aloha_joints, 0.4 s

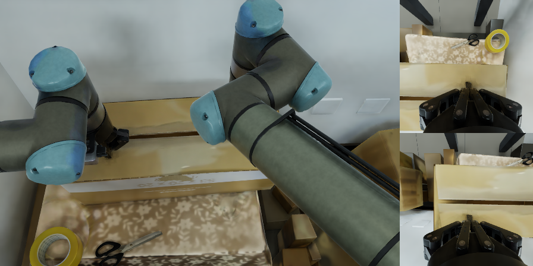R joints -61 -104 -92 -69 87 29, 602 -150 234, 10 0 -99, 0 100 0, 0. L joints -90 -93 -106 -66 89 0, 519 169 227, 10 0 -100, 0 100 0, 0. Camera 128 -10 905, 53 -5 -85, -9 -100 0
[-1.572, -1.619, -1.848, -1.146, 1.561, 0.009, 0.00, -1.072, -1.816, -1.602, -1.210, 1.514, 0.506, 0.00]

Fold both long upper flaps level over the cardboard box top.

[-1.550, -1.534, -1.884, -1.196, 1.559, 0.031, 0.46, -1.078, -1.773, -1.576, -1.277, 1.513, 0.500, 0.46]
